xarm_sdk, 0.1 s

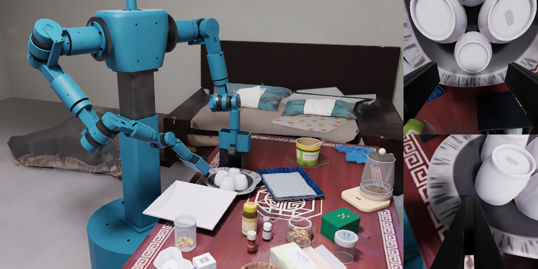R 274 176 60, 5 66 -75, 100 -8 0, 0. L 342 294 110, -5 10 -99, -92 -40 0, 72. Base. Camera 1494 -1005 875, -68 64 -34, 69 73 0
right.set_servo_cartesian([273.6, 176.0, 59.9, 179.9, -41.7, 85.7])
right.set_gripper_position(0)
left.set_servo_cartesian([342.0, 293.6, 109.5, 179.9, 6.3, -66.3])
left.set_gripper_position(850)
base.move(0.0, 0.0, 0.0)

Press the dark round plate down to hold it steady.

right.set_servo_cartesian([273.7, 175.8, 55.0, 179.9, -41.7, 85.7])
left.set_servo_cartesian([341.9, 293.6, 109.6, 179.8, 6.2, -66.2])
